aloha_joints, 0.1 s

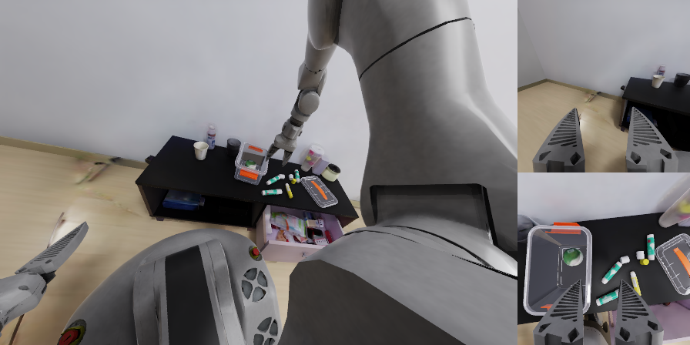R joints 79 5 138 -88 -165 -47 22, 476 -471 435, 11 -7 -99, -55 -84 0, 83. L joints 128 -3 -7 -163 -4 17 -5, 327 259 433, 92 1 -39, 1 -100 0, 119. Base. Head -31 47. Camera 45 -7 873, 56 -50 -66, -43 -86 28
[2.243, -0.056, -0.127, -2.842, -0.077, 0.299, -0.087, 0.99, 1.375, 0.084, 2.414, -1.540, -2.884, -0.821, 0.387, 0.69, 0.000, 0.000, 0.000, -0.549, 0.828]

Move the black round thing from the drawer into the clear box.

[2.243, -0.056, -0.127, -2.842, -0.077, 0.299, -0.087, 0.99, 1.391, 0.085, 2.381, -1.621, -2.938, -0.759, 0.457, 0.70, 0.000, 0.000, 0.001, -0.547, 0.826]
